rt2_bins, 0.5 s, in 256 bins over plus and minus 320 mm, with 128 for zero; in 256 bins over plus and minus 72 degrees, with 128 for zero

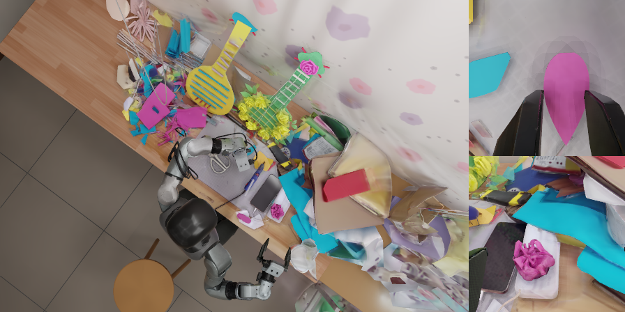R 175 -274 185, 88 40 -26, 40 -91 -6, 82. L 307 96 33, -6 -10 -99, -91 41 1, 23. Camera 219 21 1373, 5 6 -100, 74 -67 0

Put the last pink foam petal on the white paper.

0 128 128 128 128 128 128 0 137 70 165 102 129 160 198
